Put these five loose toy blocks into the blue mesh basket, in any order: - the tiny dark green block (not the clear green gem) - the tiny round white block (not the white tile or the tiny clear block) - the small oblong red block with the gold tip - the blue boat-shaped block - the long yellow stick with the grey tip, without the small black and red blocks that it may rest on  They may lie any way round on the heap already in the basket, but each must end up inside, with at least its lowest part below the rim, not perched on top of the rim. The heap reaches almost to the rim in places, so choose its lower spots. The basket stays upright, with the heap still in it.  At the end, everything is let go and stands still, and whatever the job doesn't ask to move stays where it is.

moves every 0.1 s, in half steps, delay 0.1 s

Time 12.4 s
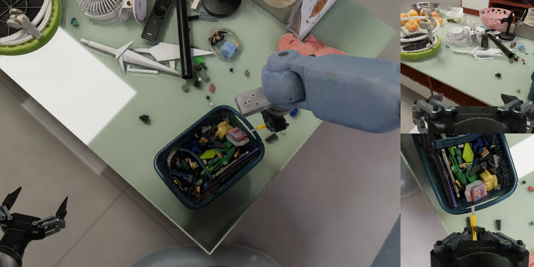C576 R539786326500600500466500594008e590647289 L416771287519559578598497479104e435731143

R435500489500470502493e450492519
R443500489500474502493e455494516
R448502492500476500493
R437506489500470500493
R443506489500474500493
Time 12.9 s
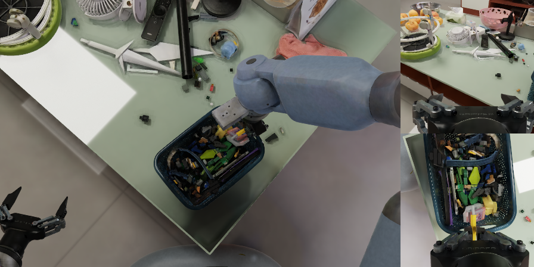C576 R525786323500600500445500583008e581646293 L416771287519559578598497479104e435731143

R449510490500476500493e477524517
R445514491500474502493e481534518
R441516488500476502493
R461520493500484500493
R472522496500488502493e493534513
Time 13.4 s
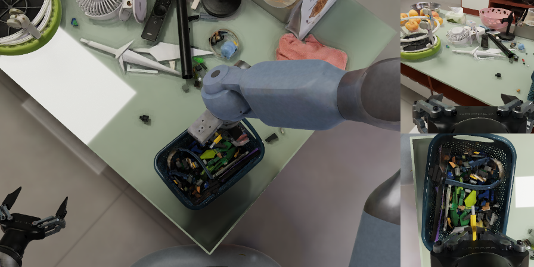C576 R512789321500600500428500569008e572651297 L416771287519559578598497479104e435731143

R480522497500492502493e505540512
R482518496498494501493
R484514498
R486512499500496500493
R488510499e509528506
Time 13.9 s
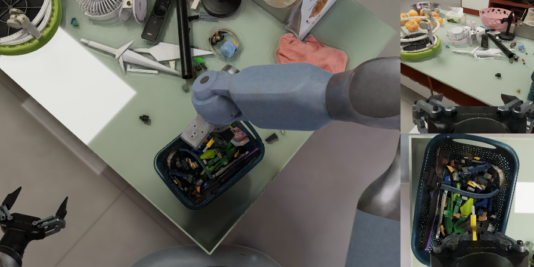C576 R508794320500600499423500564008e571657300 L416771287519559578598497479104e435731143

R488510499500496500493e515532506
R488510497500496502493
R488508497
R492504498500498502514
R496502499500498502512e504510501
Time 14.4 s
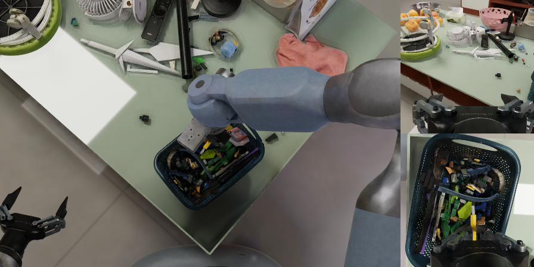C576 R506796320500600500421500562009e572661301 L416771287519559578598497479104e435731143

R498500501500500500510
hold
R496500501
hold
hold
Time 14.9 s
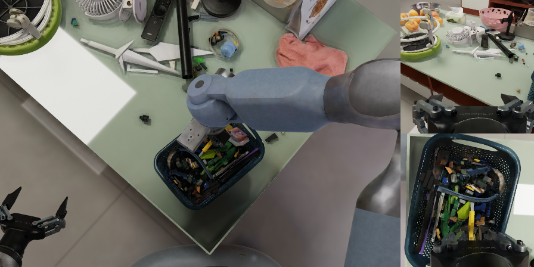C576 R506796320500600500421500562019e572661301 L416771287519559578598497479104e435731143

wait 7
R515470506500494500500
R530438513500490500500
R550444530502488500519
R560468533502486500519e558490479
R571482531500488498513e560500479
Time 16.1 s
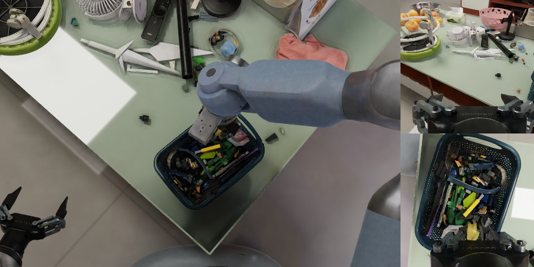C576 R512788323500600499416500555030e578656298 L416771287519559578598497479104e435731143

R541488520500492502500
R542498524502492500500
R559504530502488500500
R572506535500488500500
R549502528500492498500
